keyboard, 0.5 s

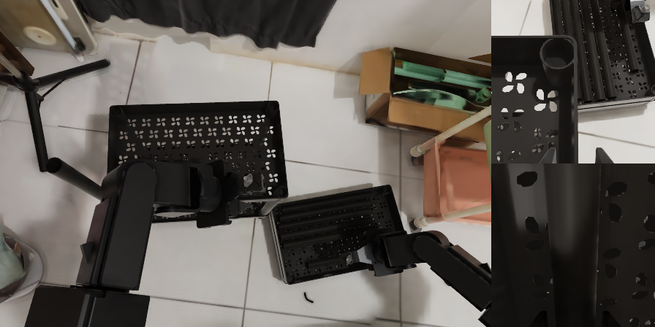R 380 893 28, 1 100 -1, -16 1 99, 29. L 48 621 112, 69 72 5, 7 0 -100, 20. Camera 946, 7 96 28, 100 -8 0

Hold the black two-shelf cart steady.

R> d8 w2 x1 L> x1
